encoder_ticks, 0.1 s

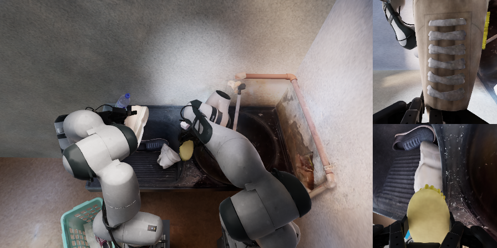R joints -37 -21 56 -138 50 110 -4, 369 21 124, -20 44 -87, -14 -90 -42, 64. L joints -10 22 50 -120 -81 48 -127, 476 256 277, 6 -99 16, 7 -15 -99, 11. Camera -132 36 1102, 55 -2 -84, -5 -100 -1
1631,1805,2680,474,2620,3304,1999,64,1936,2300,2616,685,1121,2596,604,11

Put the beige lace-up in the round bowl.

1574,1946,2776,511,2451,3396,2099,24,1947,2334,2608,767,1191,2566,684,0
